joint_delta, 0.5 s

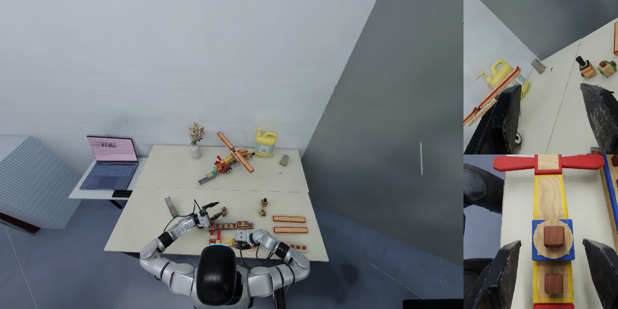R joints -32 -69 44 -33 36 31 41, 190 -62 57, 0 69 -72, 100 -2 -1, 50. L joints -42 70 -49 -14 -28 -24 -8, 308 36 209, 48 -88 0, -64 -35 -68, 50. Camera -57 -44 1066, 65 2 -76, 3 -100 -1

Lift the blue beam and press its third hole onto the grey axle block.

R497441455476554498522501 L466532490517537496417501
